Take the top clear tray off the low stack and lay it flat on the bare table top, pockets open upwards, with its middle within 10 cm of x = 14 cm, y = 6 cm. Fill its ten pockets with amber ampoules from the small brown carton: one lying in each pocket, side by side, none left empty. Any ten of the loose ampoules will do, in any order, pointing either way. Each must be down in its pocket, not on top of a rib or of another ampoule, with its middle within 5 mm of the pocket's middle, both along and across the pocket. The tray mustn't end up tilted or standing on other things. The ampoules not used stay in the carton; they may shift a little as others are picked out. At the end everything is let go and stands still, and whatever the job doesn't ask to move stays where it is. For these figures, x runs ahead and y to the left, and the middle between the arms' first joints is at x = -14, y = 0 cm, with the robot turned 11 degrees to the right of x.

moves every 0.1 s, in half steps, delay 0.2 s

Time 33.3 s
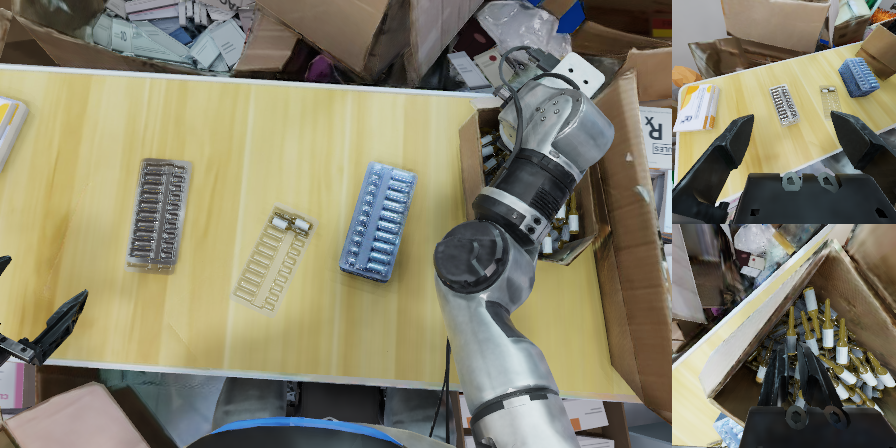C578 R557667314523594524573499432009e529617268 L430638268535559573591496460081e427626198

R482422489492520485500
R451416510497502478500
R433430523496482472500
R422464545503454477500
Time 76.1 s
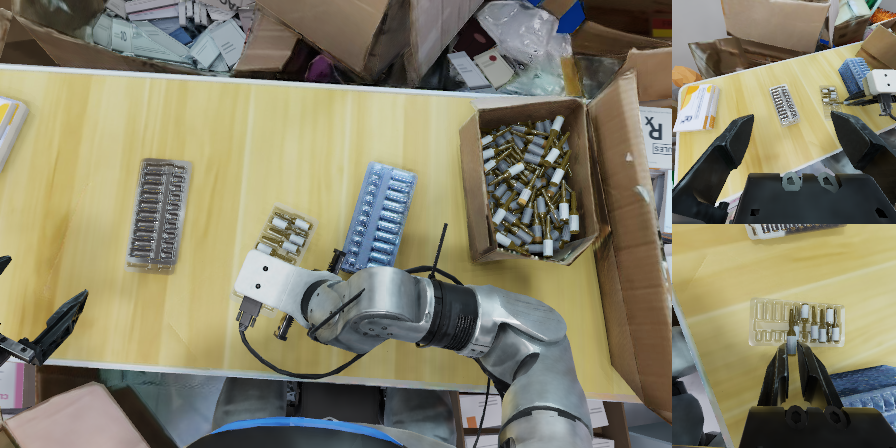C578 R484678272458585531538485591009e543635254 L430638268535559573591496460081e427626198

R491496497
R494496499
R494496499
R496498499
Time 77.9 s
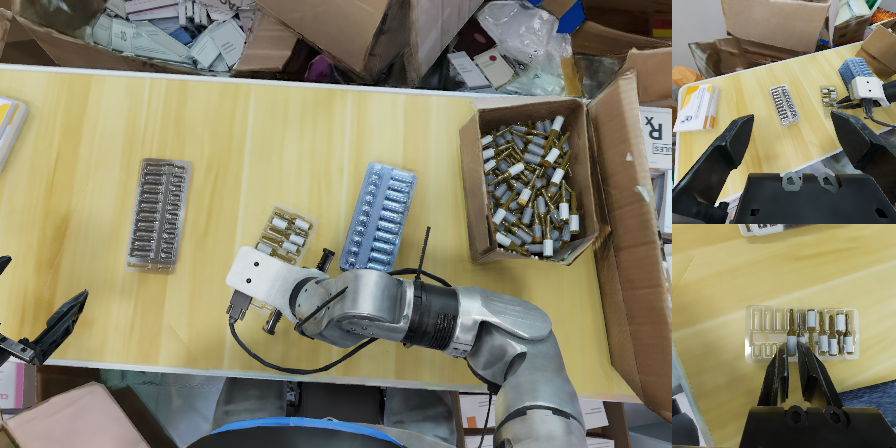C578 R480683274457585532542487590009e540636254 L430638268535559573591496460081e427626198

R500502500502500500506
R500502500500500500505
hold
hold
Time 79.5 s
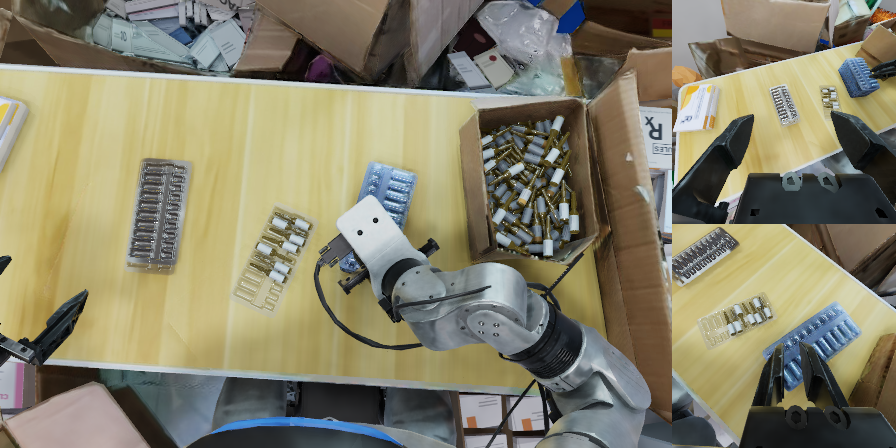C578 R512662286468575558585496552014e561635240 L430638268535559573591496460081e427626198

R637448547513584516500
R632470542508586515500
R633482538506586511500
R630504528496586511500
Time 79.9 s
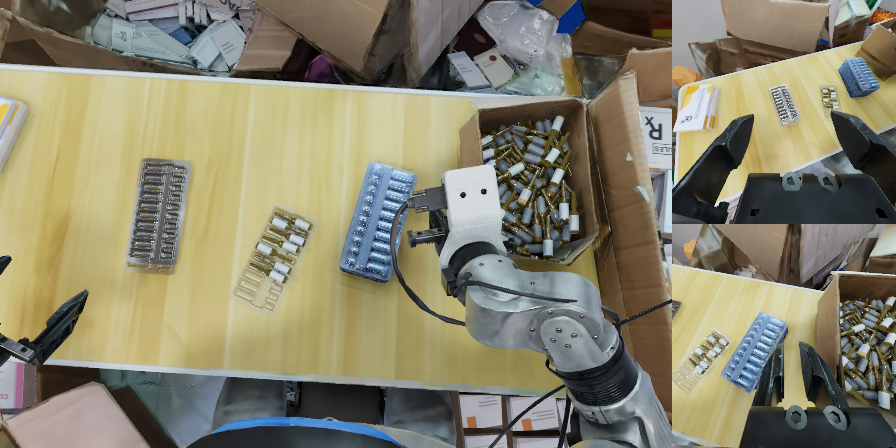C578 R533654294493569572600504505014e565635233 L430638268535559573591496460081e427626198

R624514519490584512500
R605526510486572512500
R590530508486562512500
R562532508489542510500
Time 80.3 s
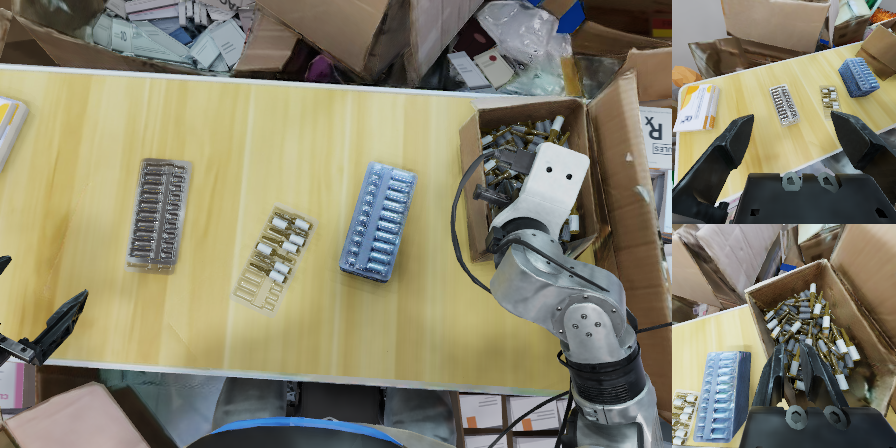C578 R555657298525574563588510454014e563637232 L430638268535559573591496460081e427626198

R544530509493528505500
R525516506498514500500
R513502506
R507494505
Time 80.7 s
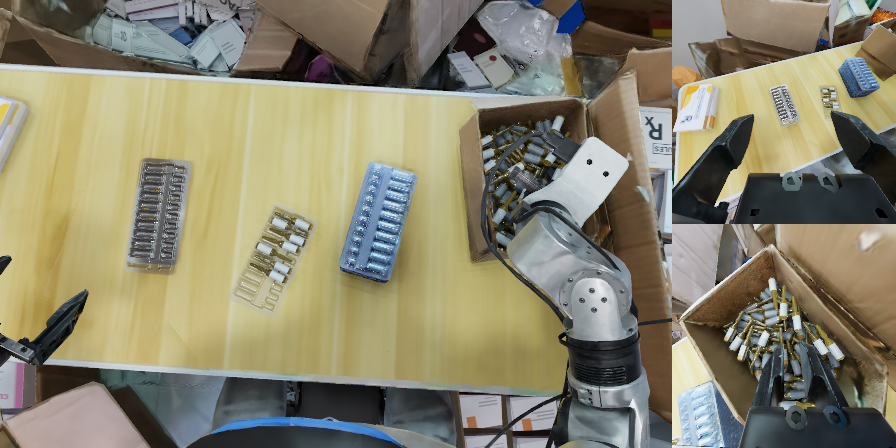C578 R562662298531578554579510440014e562637233 L430638268535559573591496460081e427626198

R505494503
R505494503
R505494503
R505494503
R504496501
R502498502
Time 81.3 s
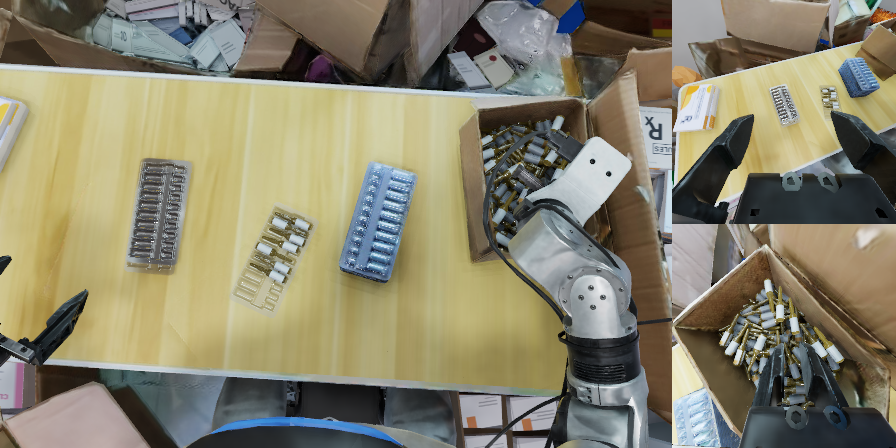C578 R562662298532577555579510439014e562637233 L430638268535559573591496460081e427626198

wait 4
R505500503494492499500
R509500505490486498500
R514508510481478495500
R514518514477474496500
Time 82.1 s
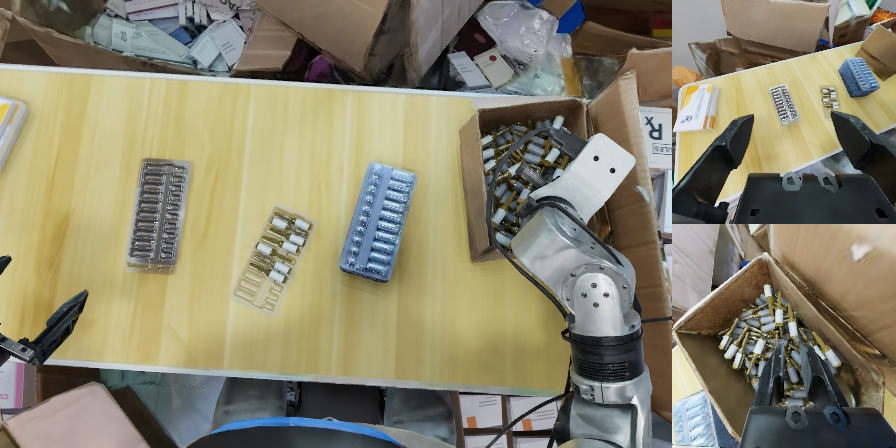C578 R564661299533577554581507441014e563635234 L430638268535559573591496460081e427626198

R515528516479478497500
R510534511484486501500
R506532509492494501500e488506512
R507524509e487508508
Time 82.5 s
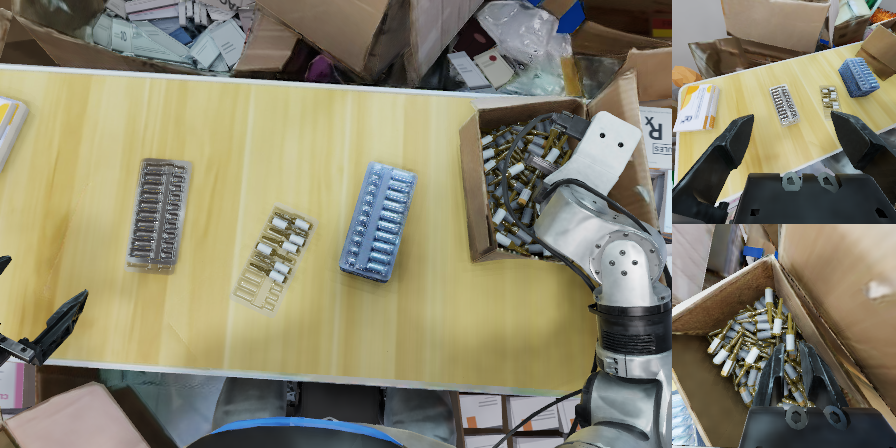C578 R566664303527582550587501452014e566631238 L430638268535559573591496460081e427626198

R505516507
R507508505
R502508502
R498504500
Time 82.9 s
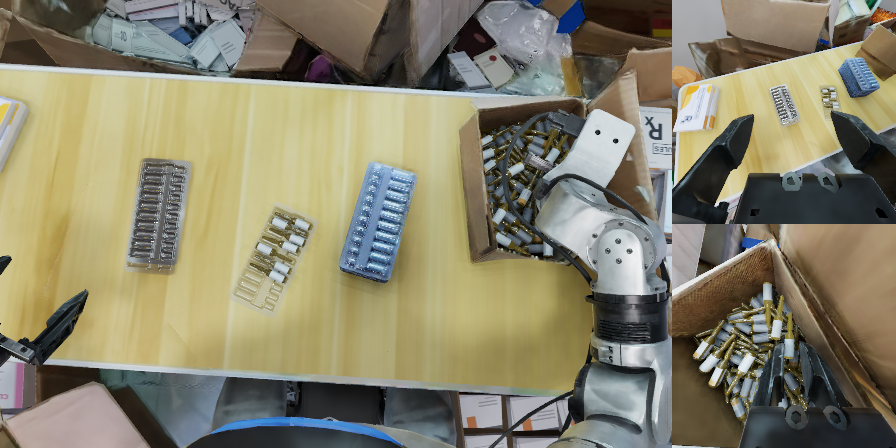C578 R568667304527583549588500452014e565632240 L430638268535559573591496460081e427626198

R496502501498498500492
R494502501500498500492
R496502501
R496502501
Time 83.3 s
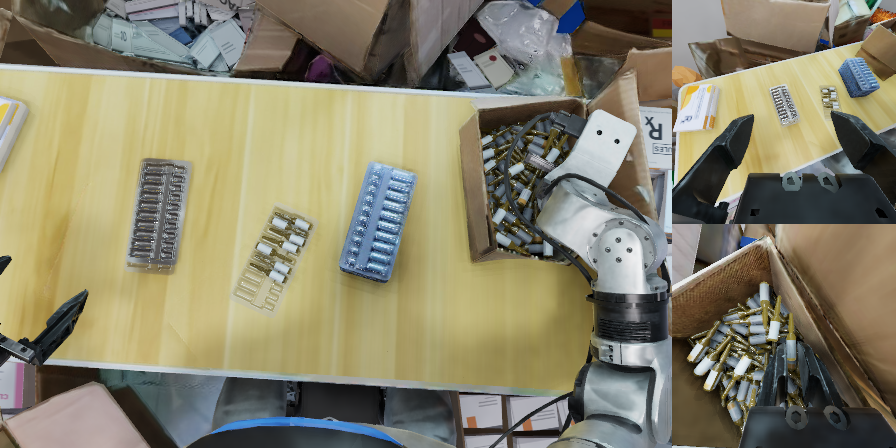C578 R568667304527583549588499452009e565632240 L430638268535559573591496460081e427626198

R496502499
R496502499
R493488497500496500500
R493476497500494500500
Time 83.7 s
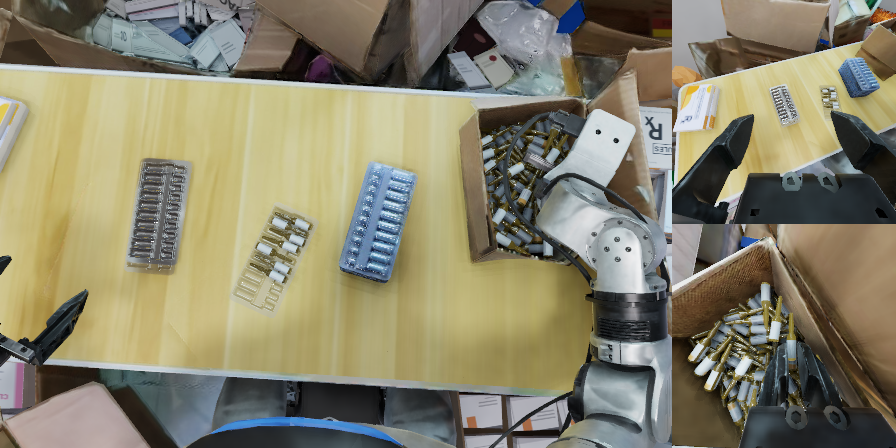C578 R567667304527582550588500452009e565632240 L430638268535559573591496460081e427626198

R475458494506480497500
R461444496512468496500
R434440494517448495500
R419446488517436495500e508500485
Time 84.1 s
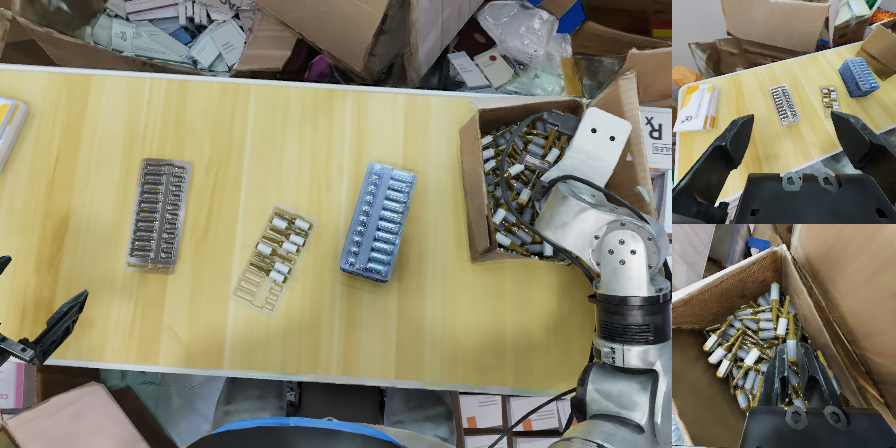C578 R564662304523581554592500462009e565631239 L430638268535559573591496460081e427626198

R397454478516428498500e506502485
R388460471514424500500
R378478456506424499500
R368494446500424500500
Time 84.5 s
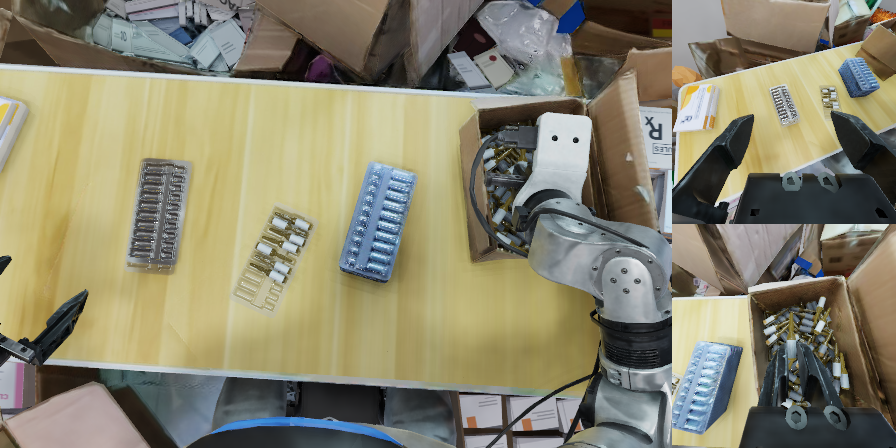C578 R548653301499574567600500501009e567631238 L430638268535559573591496460081e427626198

R363516439494428499500
R361528439492430499500e487502522
R368544436491436497500e480506525
R377554436493440495500
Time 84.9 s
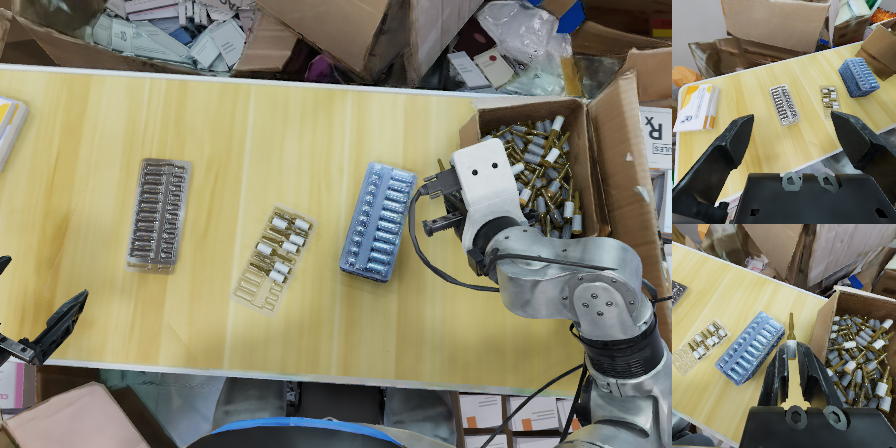C578 R524654292470575559590501544009e565632240 L430638268535559573591496460081e427626198

R376562434491444495500
R381562438493444491500
R391566436492448487500e447514537
R397568435494450487500e443508537
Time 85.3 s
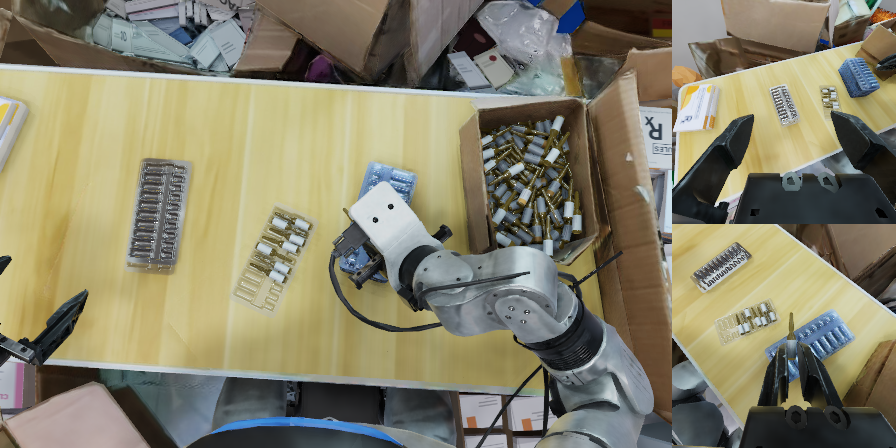C578 R501662281452577543569502573009e558634245 L430638268535559573591496460081e427626198

R412564443494458489500
R424558451494466491500
R451546471497478492500
R469538483497486496500
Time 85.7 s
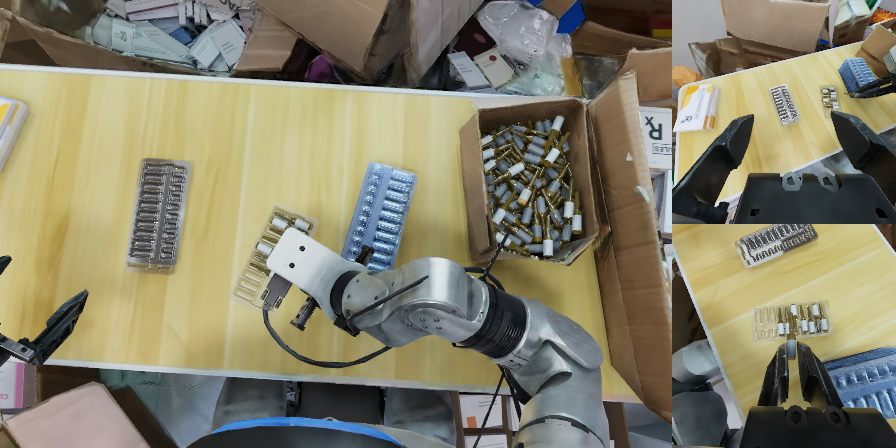C578 R484673271448582526545500589009e549636250 L430638268535559573591496460081e427626198

R487522494
R492510499
R494500501
R494498501
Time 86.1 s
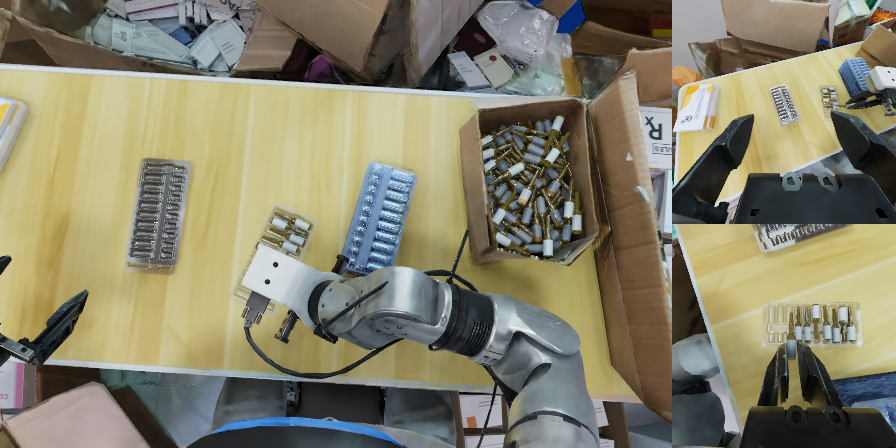C578 R482677270449583523541501591009e546636251 L430638268535559573591496460081e427626198

R494498501
R494498501
hold
hold
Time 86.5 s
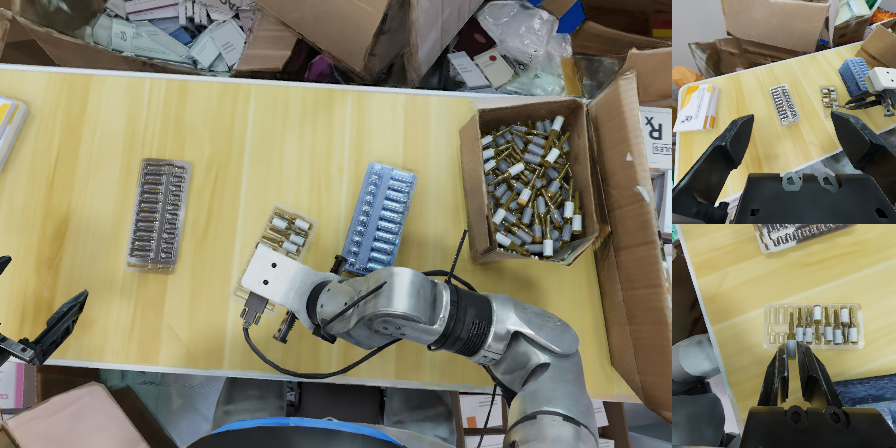C578 R482677270448583523541501591009e545636251 L430638268535559573591496460081e427626198

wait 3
R492502503
R485506506
R481516507500498500500
R483524507
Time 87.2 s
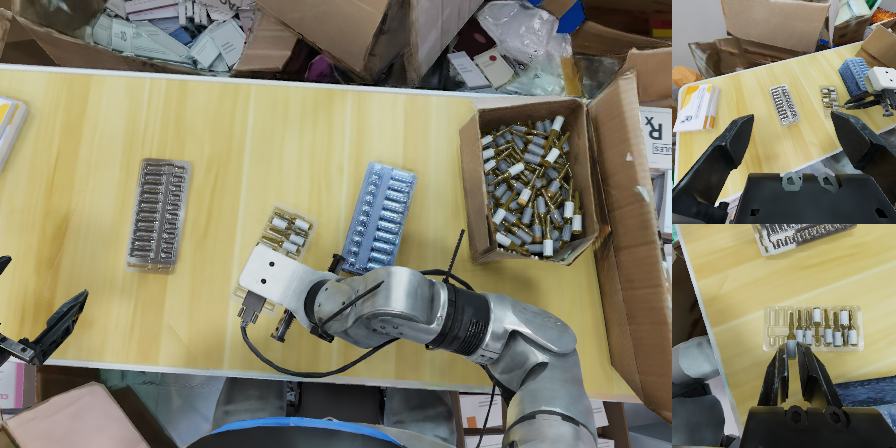C578 R480678271448582523541501591009e544636252 L430638268535559573591496460081e427626198

R489526506
R492524503
R498520502
R498514500
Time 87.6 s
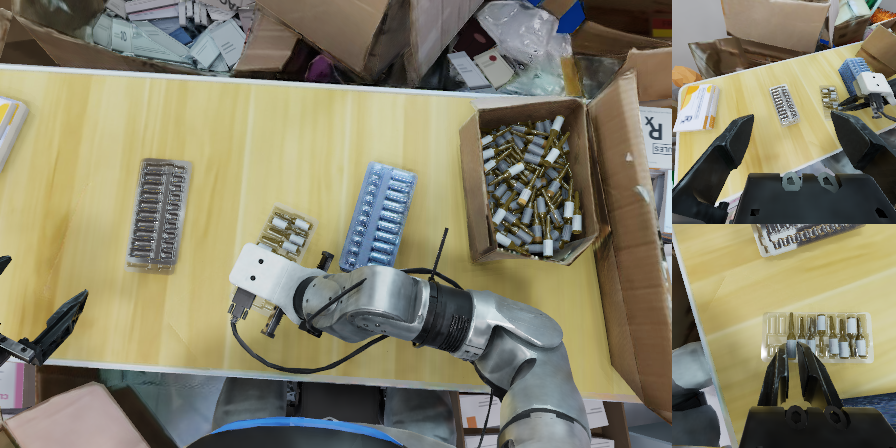C578 R478682272448582523541500591009e542637252 L430638268535559573591496460081e427626198

R498508500
R500504498
R500502498500500500506
R500502498500500500506
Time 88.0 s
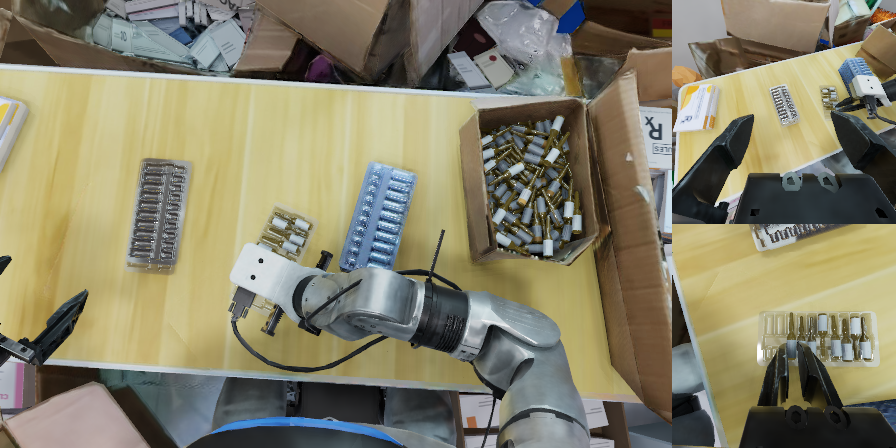C578 R478683272448582523541500591009e542637252 L430638268535559573591496460081e427626198

R500500498500500500505
hold
hold
hold
